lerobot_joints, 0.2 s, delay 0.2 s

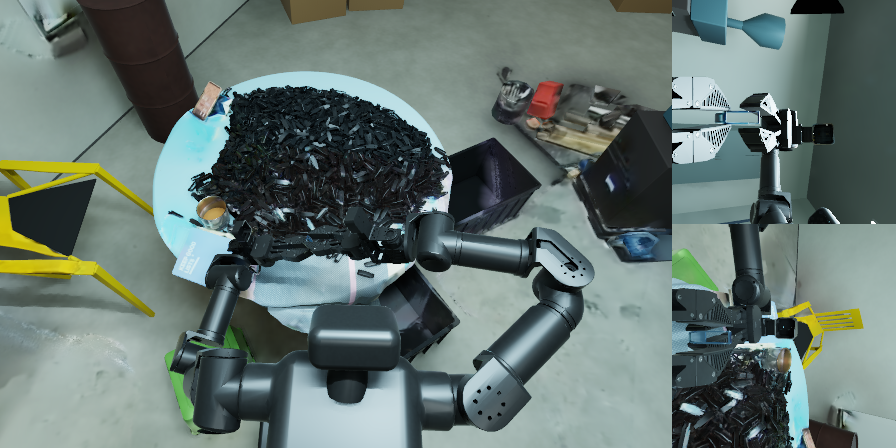R joints -106 -51 102 -128 -98 20 -5, 407 92 255, 27 82 -50, 95 -31 0, 25. L joints -19 28 -14 -83 53 5 -88, 407 99 211, -11 -91 40, -99 16 7, 16. Camera -117 29 1174, 53 0 -85, 3 -100 2
{"right_j1.pos": -105.9, "right_j2.pos": -51.2, "right_j3.pos": 102.1, "right_j4.pos": -128.5, "right_j5.pos": -98.1, "right_j6.pos": 20.4, "right_j7.pos": -5.0, "right_grip.pos": 23, "left_j1.pos": -18.5, "left_j2.pos": 27.8, "left_j3.pos": -13.9, "left_j4.pos": -82.9, "left_j5.pos": 53.5, "left_j6.pos": 4.7, "left_j7.pos": -88.2, "left_grip.pos": 15}

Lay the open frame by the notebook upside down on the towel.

{"right_j1.pos": -105.6, "right_j2.pos": -51.4, "right_j3.pos": 102.1, "right_j4.pos": -128.3, "right_j5.pos": -98.0, "right_j6.pos": 20.2, "right_j7.pos": -4.8, "right_grip.pos": 0, "left_j1.pos": -18.6, "left_j2.pos": 27.9, "left_j3.pos": -14.1, "left_j4.pos": -82.7, "left_j5.pos": 53.7, "left_j6.pos": 4.6, "left_j7.pos": -88.1, "left_grip.pos": 0}
